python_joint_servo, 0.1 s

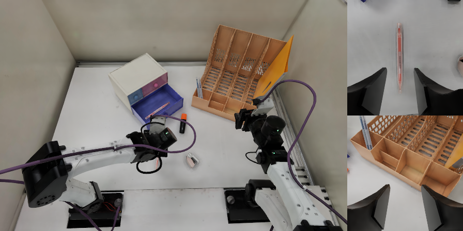R joints -3 45 21 9 -10 -2, 307 -291 170, 96 13 -25, 13 -99 -1, 50. L joints -61 85 52 -33 -28 -49, 200 65 75, 57 -8 -81, -11 -99 3, 45. Camera -109 11 856, 52 -2 -86, -2 -100 1
right.servo_j([-0.049, 0.777, 0.366, 0.152, -0.172, -0.037])
right.gripper.move(0.050)
left.servo_j([-1.057, 1.489, 0.903, -0.578, -0.485, -0.856])
left.gripper.move(0.045)

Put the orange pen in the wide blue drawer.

right.servo_j([-0.051, 0.778, 0.364, 0.152, -0.173, -0.031])
left.servo_j([-1.065, 1.522, 0.861, -0.484, -0.494, -0.861])
left.gripper.move(0.046)
